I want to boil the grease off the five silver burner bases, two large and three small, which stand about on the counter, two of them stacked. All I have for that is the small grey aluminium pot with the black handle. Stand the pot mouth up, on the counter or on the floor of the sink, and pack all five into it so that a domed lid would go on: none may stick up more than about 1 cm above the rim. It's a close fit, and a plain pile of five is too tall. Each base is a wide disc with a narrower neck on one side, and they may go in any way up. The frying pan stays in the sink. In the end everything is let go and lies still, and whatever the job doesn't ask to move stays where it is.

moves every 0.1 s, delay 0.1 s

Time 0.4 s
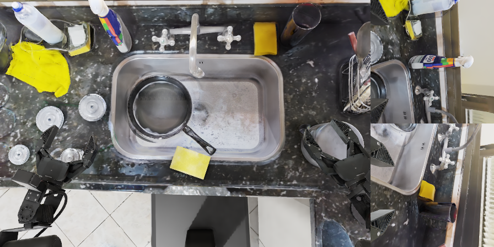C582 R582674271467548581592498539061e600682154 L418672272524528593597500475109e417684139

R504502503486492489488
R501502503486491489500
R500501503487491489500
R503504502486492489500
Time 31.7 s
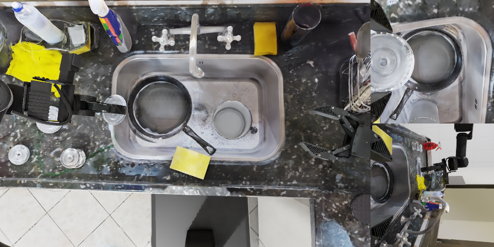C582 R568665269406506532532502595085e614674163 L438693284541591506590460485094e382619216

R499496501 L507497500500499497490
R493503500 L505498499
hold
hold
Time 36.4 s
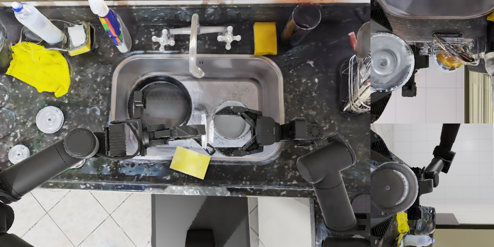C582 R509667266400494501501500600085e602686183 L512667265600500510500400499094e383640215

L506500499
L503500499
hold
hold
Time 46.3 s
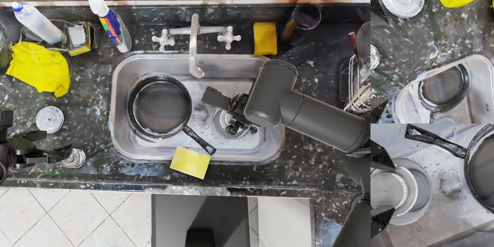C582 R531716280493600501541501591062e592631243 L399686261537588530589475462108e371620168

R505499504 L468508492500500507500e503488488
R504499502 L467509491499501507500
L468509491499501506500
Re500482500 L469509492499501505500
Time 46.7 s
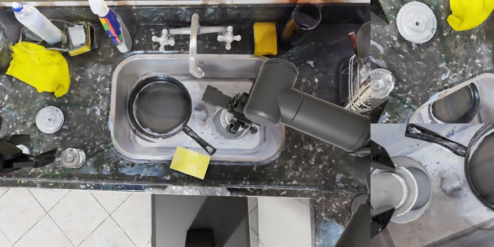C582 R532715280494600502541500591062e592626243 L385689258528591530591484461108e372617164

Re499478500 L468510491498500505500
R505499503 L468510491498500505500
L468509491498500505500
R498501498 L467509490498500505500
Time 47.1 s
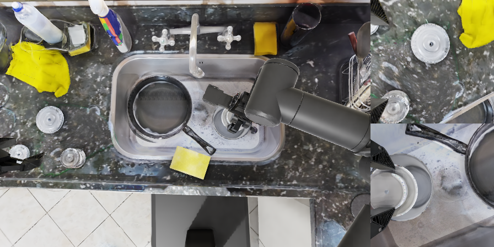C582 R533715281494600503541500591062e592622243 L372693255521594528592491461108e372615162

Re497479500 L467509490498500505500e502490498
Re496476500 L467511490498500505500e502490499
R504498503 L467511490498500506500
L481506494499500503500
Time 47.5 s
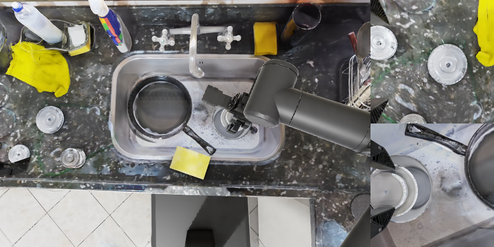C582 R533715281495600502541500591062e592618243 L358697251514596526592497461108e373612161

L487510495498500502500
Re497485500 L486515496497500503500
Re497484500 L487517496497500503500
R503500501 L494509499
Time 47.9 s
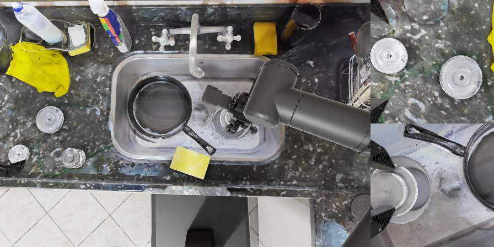C582 R532715281494600503541500591062e591616243 L353702249511597523592499461108e373613163

L498508499498500501500
L499510500
L500511500
Re497489500 L500510500498500501500
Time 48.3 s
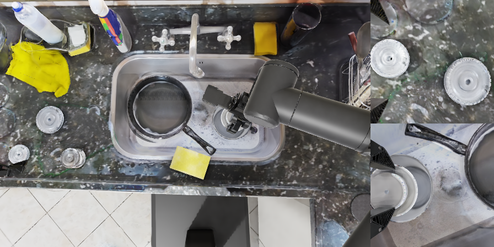C582 R533715281494600502542500591062e591614243 L352705249509597521592500461108e372614164

Re497489500 L501508500
R502499501 L500507501
L499506500
L500507500499500500500
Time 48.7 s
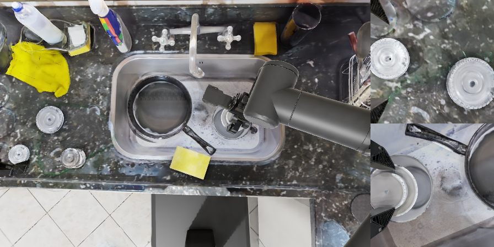C582 R532715281494600503541500591062e590612243 L352708249509598519592500461108e372615166

L501505501
L500503501
hold
hold
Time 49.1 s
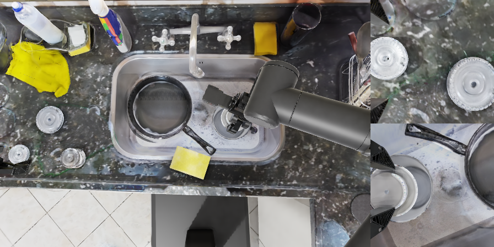C582 R532715281494600503541500591062e590612243 L352709249509598519592499461108e372615167

hold
hold
R500514498 L498499501499500501460
R501527496 L495497502499500501460
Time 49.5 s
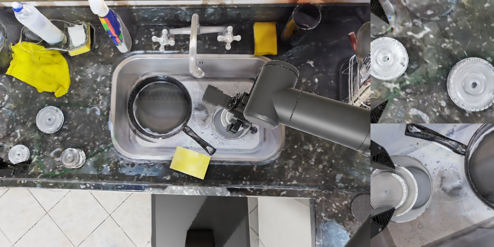C582 R532716281494600503541500591062e590613243 L351710249508598518592500461104e372615167

R502536494 L497497503500500500460
R501536496 L498498501500500500460
R501536499 L500499501500500500460
R502533499 L501499501501500500460
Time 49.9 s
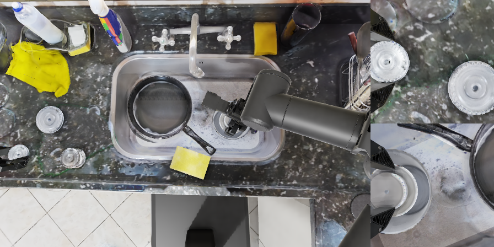C582 R532730280494600503541500591062e589620244 L350709249508598517592499461069e371616167

R502522498e499519501 L501499501501500500460
R502518499e500517500 L500499501500500500460
R500517501
R501516500
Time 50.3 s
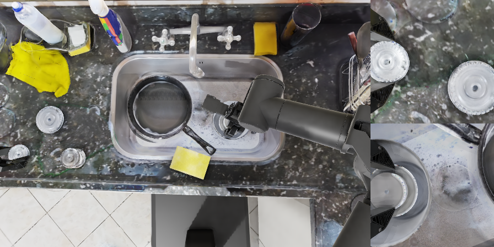C582 R532739280494600503541500591062e588626245 L351709250508598518592500461069e371616167

R501514499
R501511500
R501509500
R501508501
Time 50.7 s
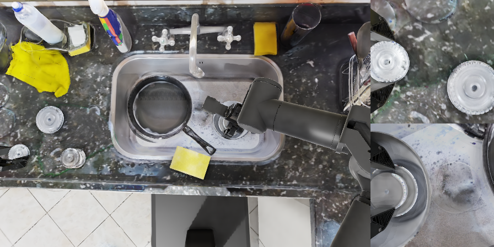C582 R532743280494600502541500591062e588629245 L351709250508598518592500461069e371616168

R501508500
R501508500
R501508500
R502505501
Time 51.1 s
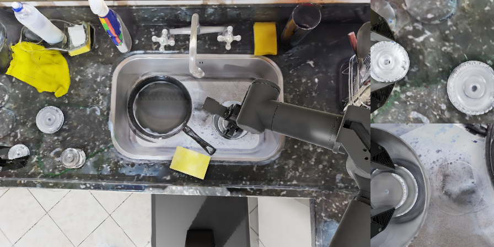C582 R532746280494600502541500591062e587630245 L350709250508598518592500461069e371616168

R502503501
R501502501
R501502500
R502502500
R502502500
R501502500
R501501499
R501501499
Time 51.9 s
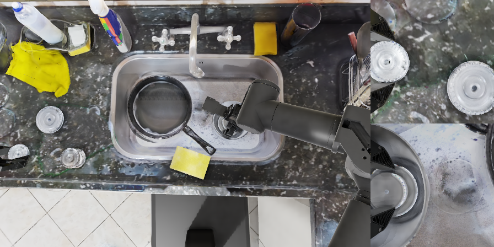C582 R532746280494600503541500591062e587631245 L350709250508598518592500461069e372615167

R501501499
R501501499
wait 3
R501501499500500499514 L504486501501501500490
R501501499500500499506 L507471501501502499490
L506469503
L516479505502504500490
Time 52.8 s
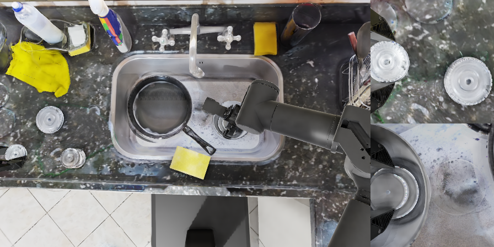C582 R532746280495600502541500591066e587631245 L352701250509598518592499460069e372614165

L529486506503507499490
R500487501 L535489507504508497490
R500475501 L534491507504508498490
R498468503 L534492507504508498490
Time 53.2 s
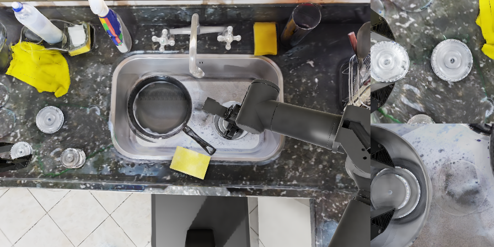C582 R533742279495600502542500591066e587629245 L365696252513597521587499451069e373612163

R498468503 L536492507504508497490
R498465503 L531492507504507498490
R498462503e509485496 L528493507503506498490e501494499
R498466504e508487496 L523494505503505499490e501494500
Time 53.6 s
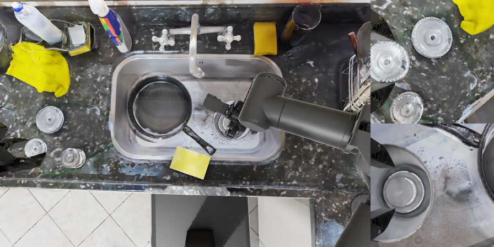C582 R533729279496600502541500591067e590622244 L378693255519595524582498442069e373611162

R500467502502500503500 L523496504502506499490
R505464500503500504500 L527495504502507498490
R506468501502501503500 L524495505503506498490
R512474499503501506500 L527495506503506498490
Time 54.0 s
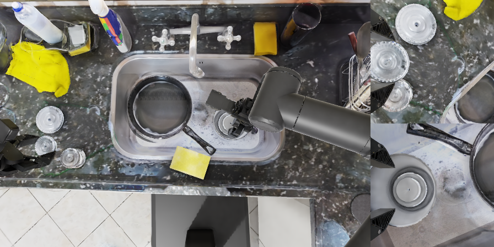C582 R535717279492600504542500591067e598617239 L387691256523594525577499436069e373611162

R519476497505502509500 L533496507503507498490
R526476496506503511500 L538496507503509498490
R523476495506502511500 L537497506502509498490
R524476494506503511500 L536499506502509498490
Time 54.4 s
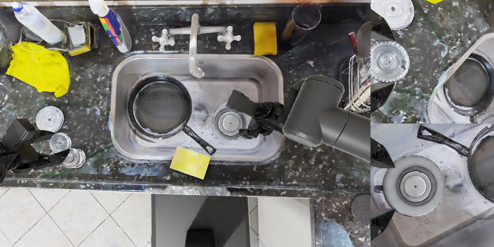C582 R544708277479597511545500589067e613616226 L400690258528592526569499428069e372613165

R524476495507503511500 L536500507502509498490
R525476495506503510500 L537501507501509499490
R525477494506503510500 L537502507501509499490
R526477495506503510500 L537502506501509498490e498508521
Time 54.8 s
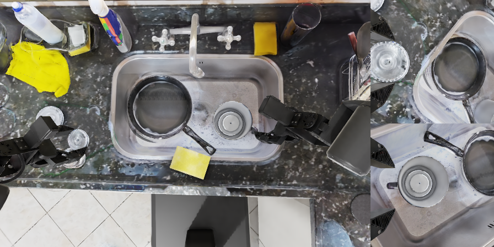C582 R554699275465592519548500588067e627619205 L415690261533591523560499420069e371617171

R526478494506503510500 L536503505501509499490
R526480494506503509500 L537505505500509499490
R528481494505503508500 L537505506500509499490
R528481494505502508500 L537504506501509498490
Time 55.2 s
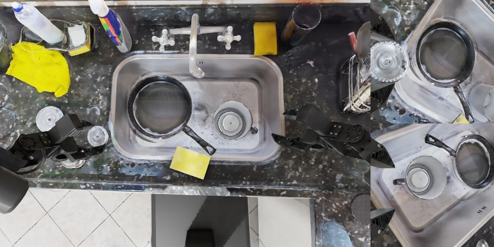C582 R565692272454585527551501586067e633624184 L429692264537591520550499413069e371622181

R529482494506502508500 L537503505501509498490
R529483493505503507500 L536504505500509499490
R529484493505503507500e496503460 L537503505501510499490
R518490497504502504500e497498477 L538502505501510498490
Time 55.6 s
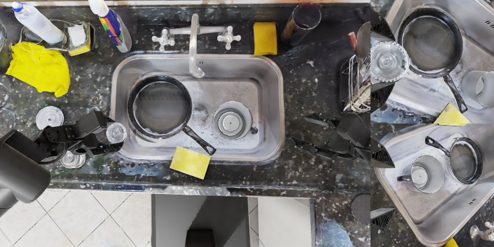C582 R576684269445577534553500585067e633628168 L443693267541590516538499408069e373630193

R509499499 L537504504500509498490
L537504505500509499490
L536504505500509499490
L536504505501509498490
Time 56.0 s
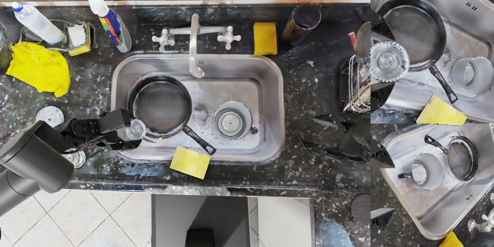C582 R579684269446576535554500584067e633628164 L458695269544589511526499403069e378638205

L535504505501509499490
L536505504500509499490e520515529
L536505504500509500490e521514529
L536507504500508500490
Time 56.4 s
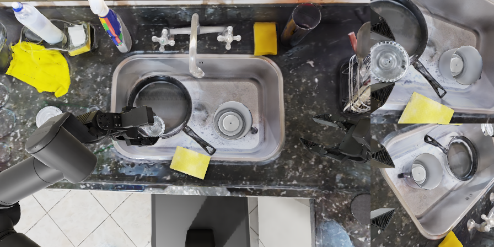C582 R579684269446576535554499584067e633628164 L472697271546589506514500401069e385643217

L536507504500508501490
L534507504500508502490
L534507504500509502490
L534509504500508503490
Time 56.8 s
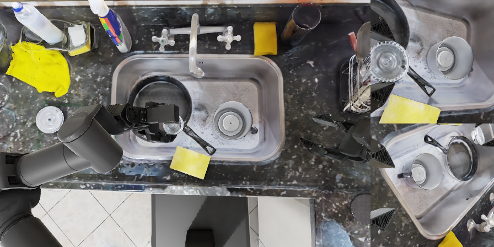C582 R579684269446576535554499584067e633628164 L486699273545590501503500400069e396645228

L535510504501508504490
L534510503501508505490
L533511503501508505490
L533511503501508505490
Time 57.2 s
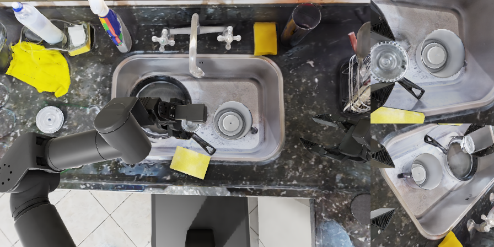C582 R579684269446576535554499584067e633628164 L500704275539592498492501400069e409645238

L533512503500508506490
L533512504501508506490
L533511504501507506490
L533511503501507506490
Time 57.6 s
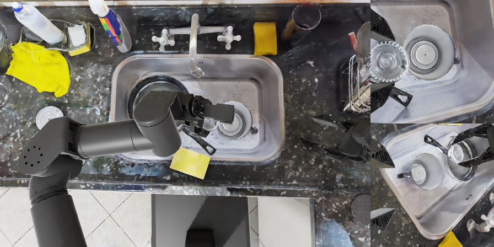C582 R579684269446576535554499584067e633628164 L514708277531595495481501402069e424643246

L533512504501508506490
L518508503501505504490
L515506503501504503490
L518507504501504504490
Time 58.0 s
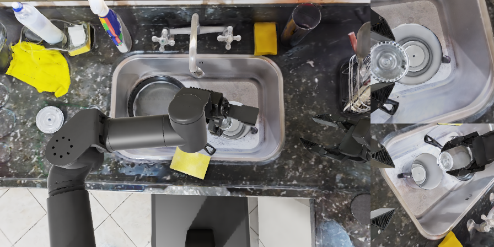C582 R579684269446576535554499584067e633628164 L523712279525597494474501403069e437640249

L521507501501505504490
L512505501500503502490
L507505501
L508507500500501501490
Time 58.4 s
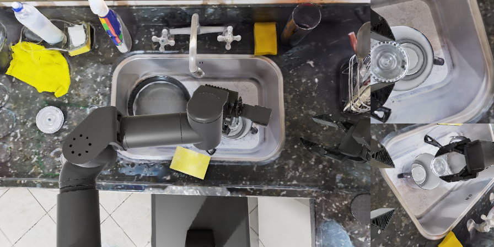C582 R579684269446576535554499584067e633628164 L529714279521597493470500405069e445639250

L510507498
L507507498500502501490
L505506499
L506506498
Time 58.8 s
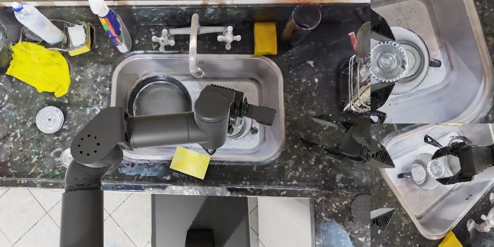C582 R579684269446576535554499584067e633628164 L532716279520598493469500405069e448640250

L506505498500501501490
L506505498
L504504499
L502503499
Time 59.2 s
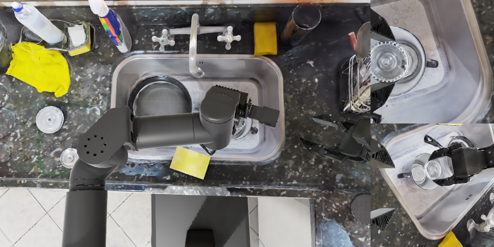C582 R579684269446576535554499584067e633628164 L535717279519598493468500405069e451641250

L500502499
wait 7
L500513501501501500490
L499526502
L497534500
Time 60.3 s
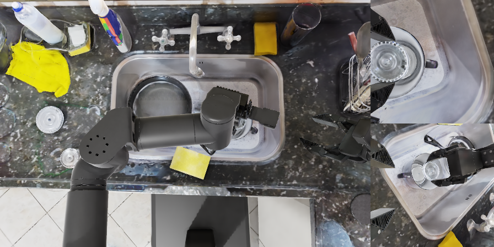C582 R579684269446576535554499584067e633628164 L535722279519598494467501406069e451643249

L499531499
L500520499
L500515499
L500515501
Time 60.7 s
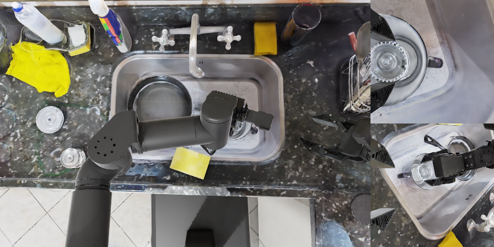C582 R579684269446576535554499584067e633628164 L534732279519598494467501406069e452648248

L500516499
L500513500
L500509500
L500508501
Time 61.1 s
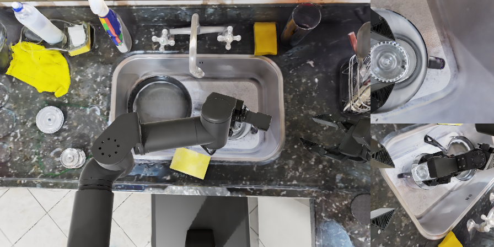C582 R579684269446576535554499584067e633628164 L534737279519598494467500406069e453651247

L500507501
L500507500
L500507500e502510496
L500506500e502510496
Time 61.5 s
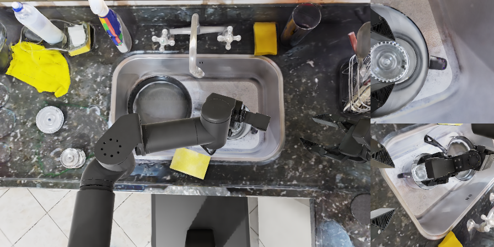C582 R579684269446576535554499584067e633628164 L534740279519598495466501406069e453652246

L501504498
hold
hold
hold
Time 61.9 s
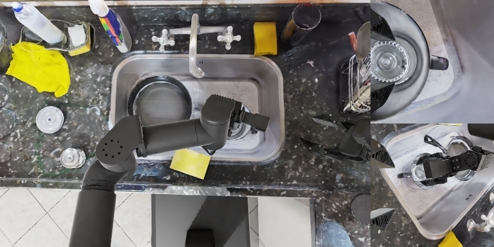C582 R579684269446576535554499584067e633628164 L534741279519598494467501406069e453654245

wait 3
L500500500500500500514
L500500500500500500505
hold
hold
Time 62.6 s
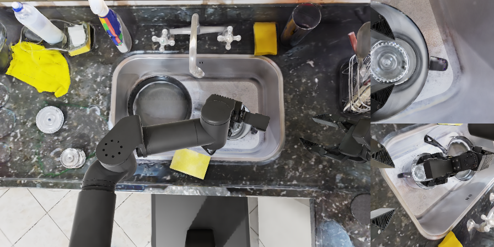C582 R579684269446576535554499584067e633628164 L534741279519598494467501406072e453654245

hold
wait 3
L500488500
L500477500
L500471502
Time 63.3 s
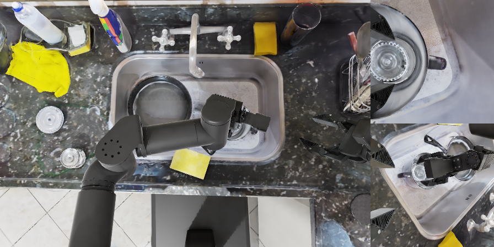C582 R579684269446576535554499584067e633628164 L535737278519598493467500406072e453652246

L499471502
L499465502
L499458502500500499500
L498452504498500494500
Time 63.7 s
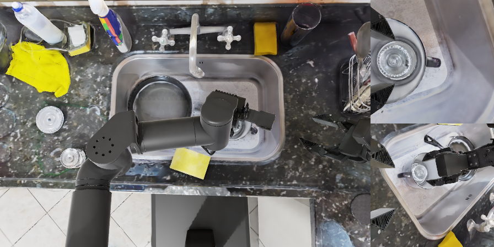C582 R579684269446576535554499584067e633628164 L534723278520598493466500406072e449646248

L496451505497500490500
L495470505499499493500
L499490502
hold
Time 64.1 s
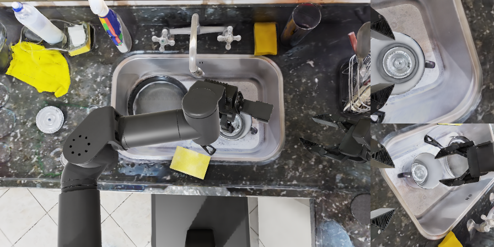C582 R579684269446576535554499584067e633628164 L533711279528595490467500406072e443642250

hold
hold
L486497497499496496536
L473495494498492492536
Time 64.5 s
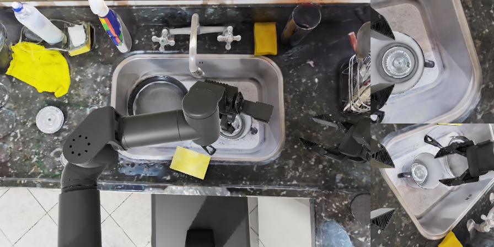C582 R579684269446576535554499584067e633628164 L532710278531595490468501405080e439644248

L464495494497490491527
L467494492497492491511
L467493493498492492500
L466493494499491493500
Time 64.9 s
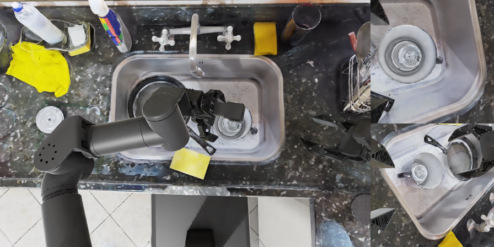C582 R579684269446576535554499584067e633628164 L518708276543590492481500402109e421649243

L466492494499490494500
L467492495499491495500
L467491497499491497500
L466490498500491498500
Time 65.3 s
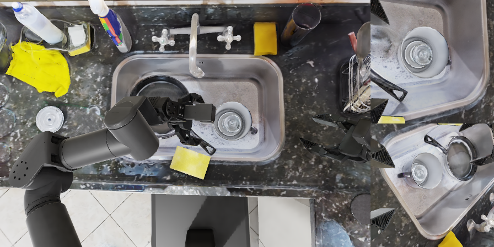C582 R579684269446576535554499584067e633628164 L504704274550587497495500400108e407653234

L467490499500491499500
L466491499500490499500
L466492500500490499500
L465494500500491500500
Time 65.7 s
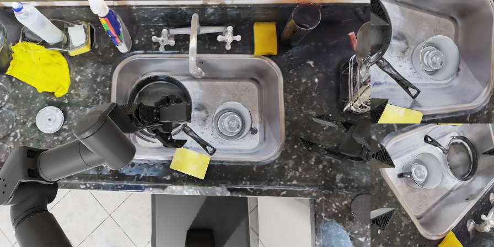C582 R579684269446576535554499584067e633628164 L490701274551586504508500400108e397653226

L465495500500491501500
L464496500499490501500
L464498501499490501500
L464499502499490501500
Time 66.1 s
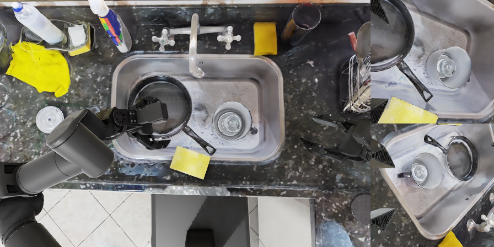C582 R579684269446576535554499584067e633628164 L476699274549586510522499402108e389651217

L465500502499491502500
L464500502499491502500e483487481
L464501502499490502500e484485481
L462500504499490502500
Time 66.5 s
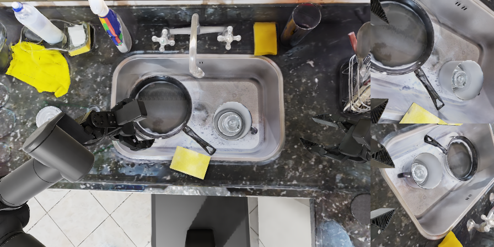C582 R579684269446576535554499584067e633628164 L461699275546588515535498406108e382648210

L464501503498491502500
L464501504499490502500
L464501503499490502500
L463501502498490502500
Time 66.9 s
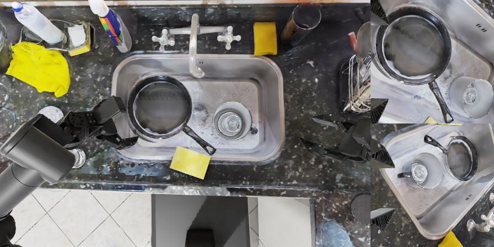C582 R579684269446576535554499584067e633628164 L447699276541589519547497412108e378643202

L464501503499490502500
L464501503499490502500
L463502502498491502500
L463501503499491502500
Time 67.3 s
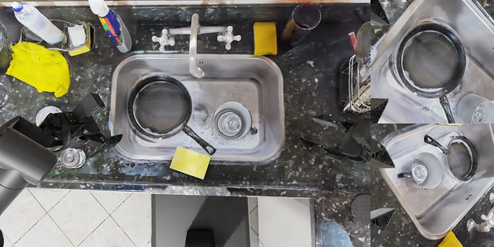C582 R579684269446576535554499584067e633628164 L432700277535591522559497419108e374639196

L464501502499490502500
L464501502498490502500
L464501503498490502500
L464501503499491502500
